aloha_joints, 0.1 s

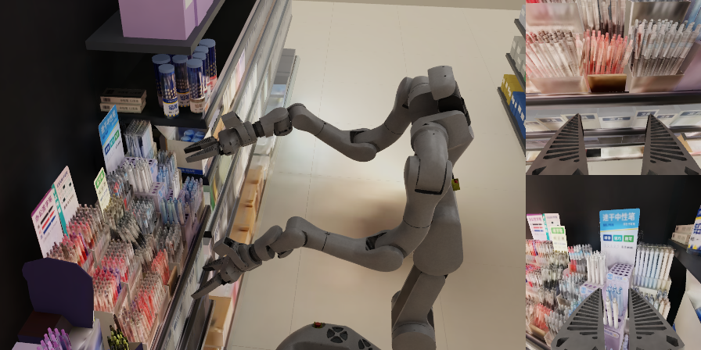R joints -50 -13 -10 -110 17 -52 7, 628 -84 316, 89 36 -28, 38 -93 1, 48. L joints 68 0 1 -102 0 55 -1, 524 224 24, 76 -1 -65, -2 -100 -1, 119. Base. Camera 89 1535 1385, 14 -81 -56, -99 -17 0
[1.184, 0.007, 0.012, -1.776, 0.009, 0.952, -0.013, 0.99, -0.880, -0.224, -0.181, -1.920, 0.289, -0.911, 0.116, 0.40, 0.000, 0.000, 0.000]

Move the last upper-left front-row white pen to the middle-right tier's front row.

[1.184, 0.007, 0.012, -1.776, 0.009, 0.952, -0.013, 0.99, -0.913, -0.238, -0.157, -1.995, 0.302, -0.955, 0.116, 0.58, 0.000, 0.000, 0.000]
